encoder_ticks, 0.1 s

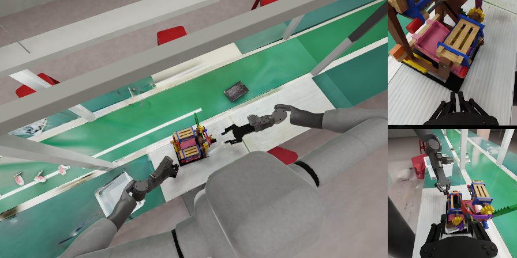R joints 65 88 -113 -117 50 -29 36, 236 -129 228, 13 96 -26, 99 -13 0, 36. L joints -60 77 117 -115 -53 1 -15, 240 142 53, 17 -72 -68, -90 -40 19, 6. Camera 129 95 1014, 26 -13 -96, -45 -89 0
2789,3049,764,721,2618,1715,2460,36,1361,2925,3379,739,1445,2056,1882,6

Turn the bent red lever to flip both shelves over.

done
